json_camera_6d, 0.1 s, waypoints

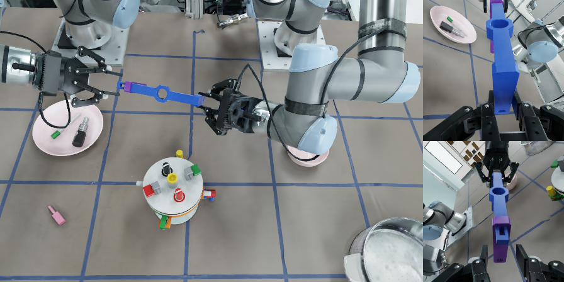R -229 -136 728, 84 8 53, -19 97 16, 42. L -21 -100 755, -72 -28 63, 22 -96 -18, 27. Camera 801, 5 -50 -86
{"right": {"position": [-0.229, -0.136, 0.728], "rotation": [0.500, 0.234, -0.834, -0.193, 0.969, 0.155], "gripper": 0.042}, "left": {"position": [-0.021, -0.100, 0.755], "rotation": [-0.656, -0.005, -0.755, 0.217, -0.959, -0.182], "gripper": 0.027}}

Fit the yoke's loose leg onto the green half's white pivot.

{"right": {"position": [-0.215, -0.134, 0.738], "rotation": [0.501, 0.238, -0.832, -0.203, 0.967, 0.154], "gripper": 0.042}, "left": {"position": [-0.021, -0.100, 0.756], "rotation": [-0.651, -0.011, -0.759, 0.223, -0.959, -0.177], "gripper": 0.000}}
